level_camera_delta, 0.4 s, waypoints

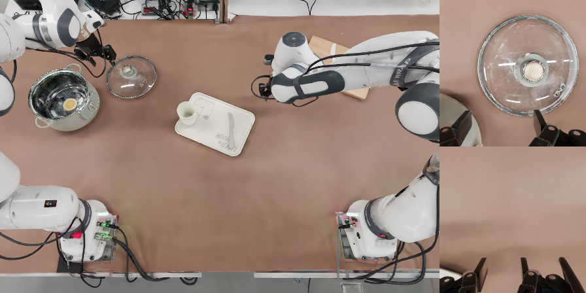R 214 977 575, 0 100 0, 100 0 -6, 43. L -489 894 693, 4 100 2, 100 -4 -2, 75. Camera 1048, -1 94 35, 100 1 0

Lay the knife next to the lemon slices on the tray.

R587485553500500499501 L558535545498510505499
